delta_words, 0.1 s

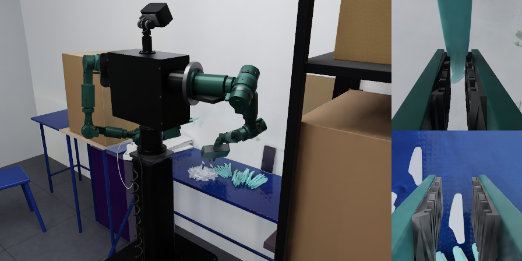R 94 874 1897, -13 72 68, 98 -1 20, 18. L -30 619 1868, 97 -20 9, 22 94 -28, 9. Camera 920, 0 34 94, 100 0 0

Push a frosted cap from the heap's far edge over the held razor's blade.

R left 2 down 7 away 2 tipaway 1 close 1 L tipaway 0 close 9
